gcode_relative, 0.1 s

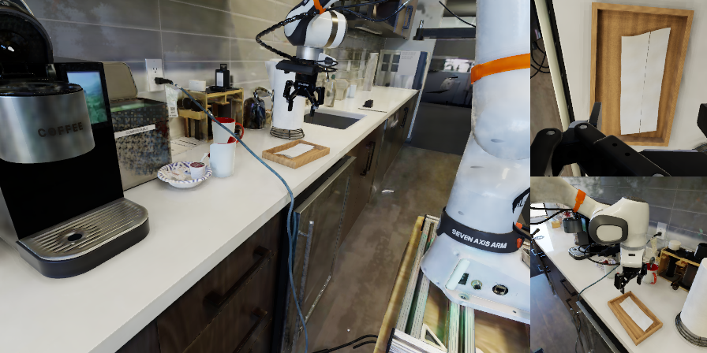R 542 -298 165, 4 2 -100, 100 -7 4, 88. Camera 86 638 375, 48 -77 -41, -83 -55 6

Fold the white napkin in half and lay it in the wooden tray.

G4 P0
